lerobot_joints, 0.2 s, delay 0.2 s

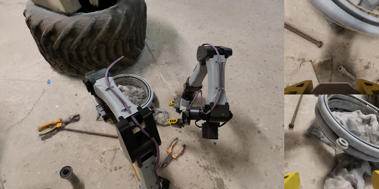R joints 111 103 66 -89 62 111, 55 -38 155, 92 6 -38, 18 -94 29, 69. L joints -34 108 102 -85 11 6, 270 82 169, -12 -14 -98, -63 -76 19, 41. Camera 8 420 799, 25 -60 -76, -92 -38 0
{"right_j1.pos": 111.3, "right_j2.pos": 103.4, "right_j3.pos": 66.4, "right_j4.pos": -88.9, "right_j5.pos": 62.1, "right_j6.pos": 111.1, "right_grip.pos": 73, "left_j1.pos": -34.0, "left_j2.pos": 107.8, "left_j3.pos": 101.6, "left_j4.pos": -85.0, "left_j5.pos": 11.0, "left_j6.pos": 6.1, "left_grip.pos": 43}

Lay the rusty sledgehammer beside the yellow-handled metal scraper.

{"right_j1.pos": 111.6, "right_j2.pos": 104.0, "right_j3.pos": 67.0, "right_j4.pos": -90.2, "right_j5.pos": 58.4, "right_j6.pos": 111.7, "right_grip.pos": 74, "left_j1.pos": -35.3, "left_j2.pos": 109.1, "left_j3.pos": 98.8, "left_j4.pos": -88.6, "left_j5.pos": -2.0, "left_j6.pos": 24.4, "left_grip.pos": 0}
